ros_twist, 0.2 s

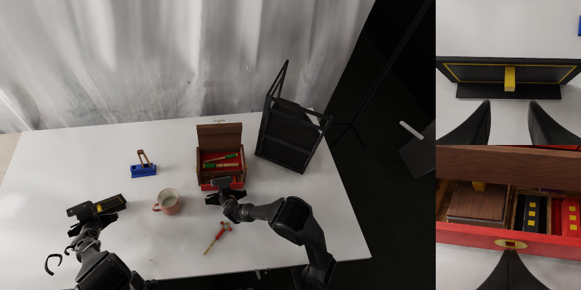R 349 -24 30, 69 10 -72, 14 -99 0, 0. L 258 448 107, 66 22 -72, 31 -95 0, 35. Camera -121 25 1057, 56 -4 -82, -9 -100 -1

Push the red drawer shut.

right_twist: {linear: {x: 0.040, y: -0.002, z: -0.001}, angular: {x: 0.00, y: 0.00, z: 0.00}}
right_gripper: {position: 0.000}
left_twist: {linear: {x: 0.000, y: 0.000, z: 0.000}, angular: {x: 0.00, y: 0.00, z: 0.00}}
left_gripper: {position: 0.036}
